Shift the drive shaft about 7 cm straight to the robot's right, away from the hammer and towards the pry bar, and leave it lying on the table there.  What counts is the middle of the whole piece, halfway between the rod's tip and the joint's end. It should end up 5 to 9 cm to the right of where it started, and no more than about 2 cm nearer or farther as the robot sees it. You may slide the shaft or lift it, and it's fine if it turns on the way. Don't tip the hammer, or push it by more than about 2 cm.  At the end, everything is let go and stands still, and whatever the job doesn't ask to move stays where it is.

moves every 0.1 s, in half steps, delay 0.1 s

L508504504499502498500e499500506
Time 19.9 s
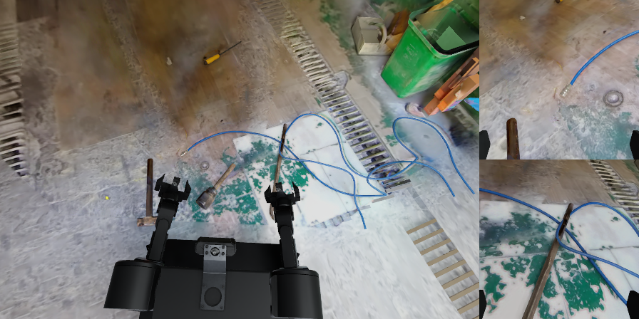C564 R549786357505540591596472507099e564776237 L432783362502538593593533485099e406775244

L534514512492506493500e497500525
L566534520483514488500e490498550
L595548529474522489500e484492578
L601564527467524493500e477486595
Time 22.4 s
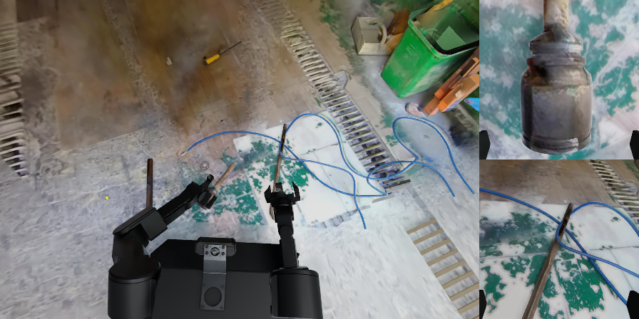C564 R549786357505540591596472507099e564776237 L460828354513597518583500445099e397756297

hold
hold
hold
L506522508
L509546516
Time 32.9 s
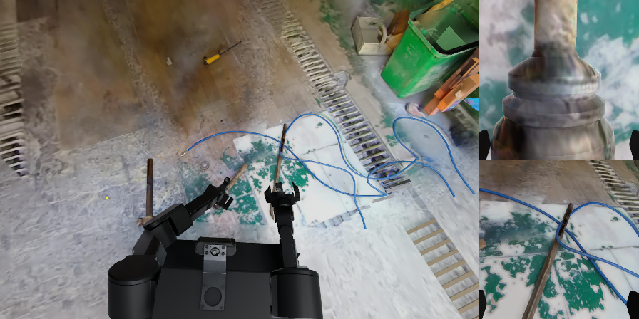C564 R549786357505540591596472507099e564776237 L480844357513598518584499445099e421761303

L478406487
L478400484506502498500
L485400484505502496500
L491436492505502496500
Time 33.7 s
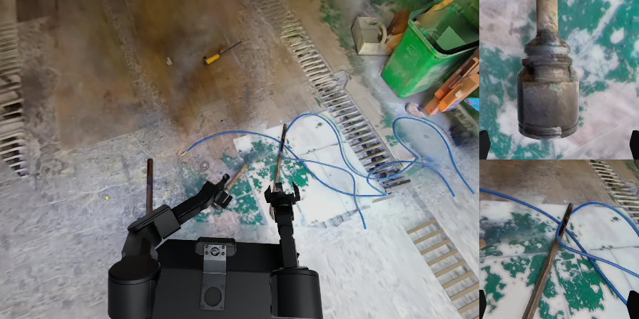C564 R549786357505540591596472507099e564776237 L478822353514597518583499444099e409759301

L484500502
L486500501
L490500500
hold
hold
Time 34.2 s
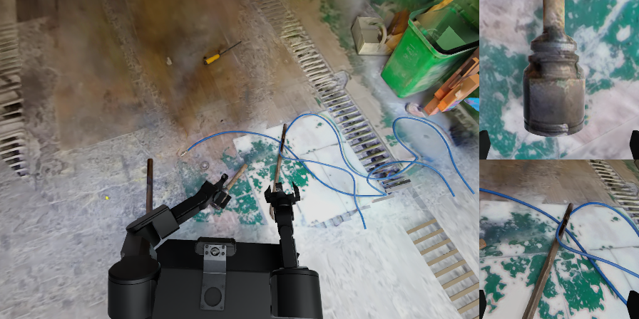C564 R549786357505540591596472507099e564776237 L477822353513597519583500444099e408758301

hold
hold
hold
hold
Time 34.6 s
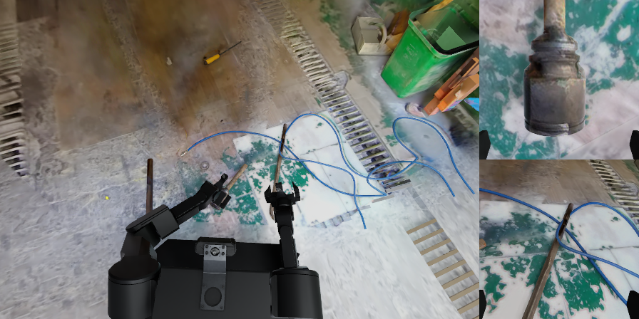C564 R549786357505540591596472507099e564776237 L476822353513597519583500444099e408758301

hold
hold
hold
hold
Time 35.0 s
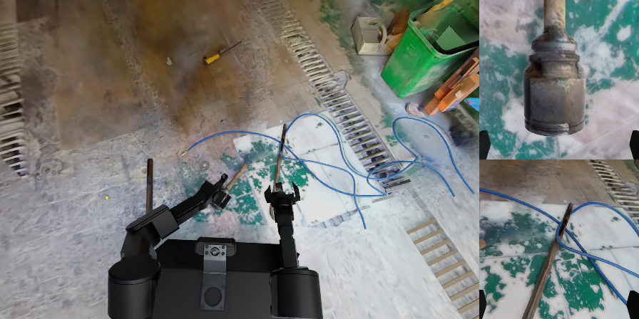C564 R549786357505540591596472507099e564776237 L476822353513597519583500444099e408758301

hold
hold
hold
hold
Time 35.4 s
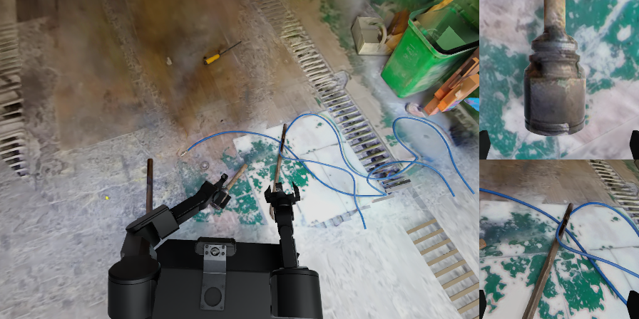C564 R549786357505540591596472507099e564776237 L476822353513597519583500444099e408758301

done
